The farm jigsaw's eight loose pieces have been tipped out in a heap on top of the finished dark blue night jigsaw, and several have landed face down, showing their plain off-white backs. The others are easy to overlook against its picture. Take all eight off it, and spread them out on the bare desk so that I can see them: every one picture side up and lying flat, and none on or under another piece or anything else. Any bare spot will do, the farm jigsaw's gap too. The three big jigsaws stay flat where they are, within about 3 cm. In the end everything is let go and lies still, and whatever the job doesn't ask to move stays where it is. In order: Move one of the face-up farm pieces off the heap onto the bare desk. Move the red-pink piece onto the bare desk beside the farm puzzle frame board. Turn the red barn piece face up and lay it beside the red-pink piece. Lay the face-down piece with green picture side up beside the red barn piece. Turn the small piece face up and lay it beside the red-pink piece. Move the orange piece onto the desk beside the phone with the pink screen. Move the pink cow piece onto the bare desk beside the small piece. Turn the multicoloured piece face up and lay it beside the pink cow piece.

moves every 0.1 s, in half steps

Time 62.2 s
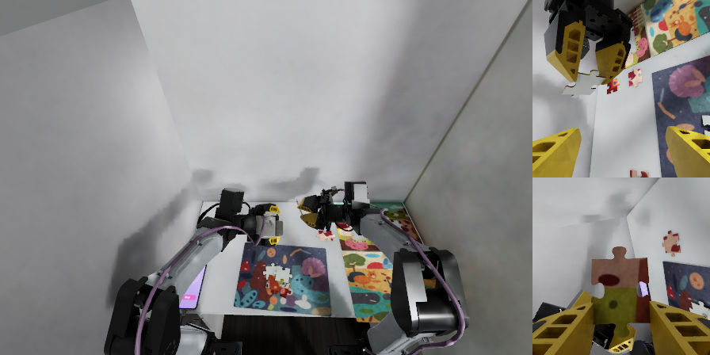C545 R523657368414538533533593482044 L506656352578556528495550414072

R532606570574480401500 L484644401409472632500
R534608569575472393500 L467644400424476641500
R536606571569460388500 L452632410445484631500
R540608569562454384500 L445610422464490618500
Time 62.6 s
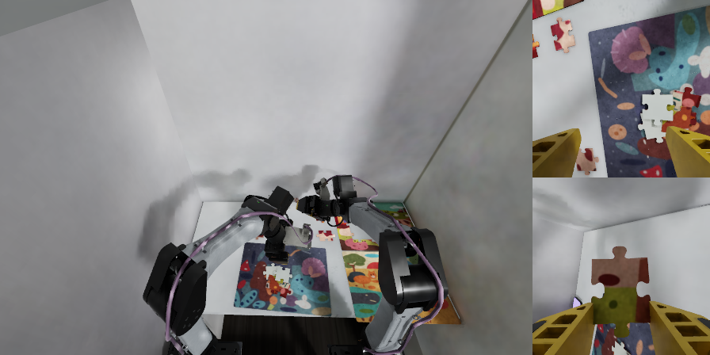C545 R526671381433562542573565520044 L511673341531595507480514403072

R541604563551448387500 L439594445477492586500
R543602553541446392500 L447580462485494559500
R540602541528448405500 L454562478491494537500
R537606529519452418500 L466556481492496525500
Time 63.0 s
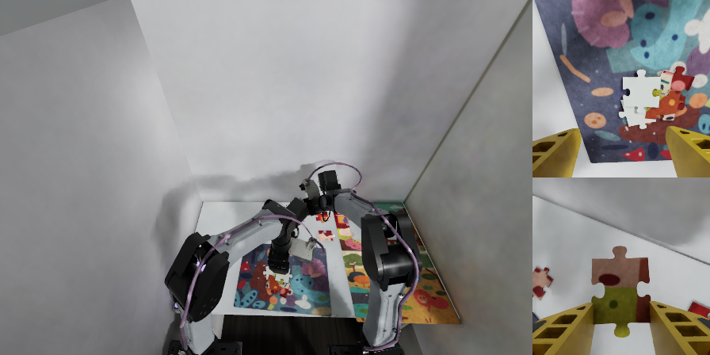C545 R529684392458579545585518549044 L507681337507600503480505402072

R529602512511464441500 L472548480492496519500
R524592500505474459500 L478540482491498515500
R516568497502484476500 L483532483491498513500
R509554493501490486500 L484530481491498513500
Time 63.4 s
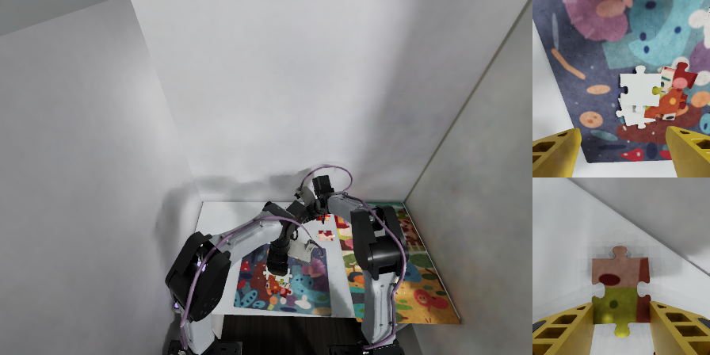C545 R532696394469584544581499559044 L506683337506600504481505402072

R505540488497494492500 L482530479489498513500
R503532484496496494500 L482530479489498515500
R500526482496496496500 L482530479489498515500
R500524480494496497500 L482530479489498513500
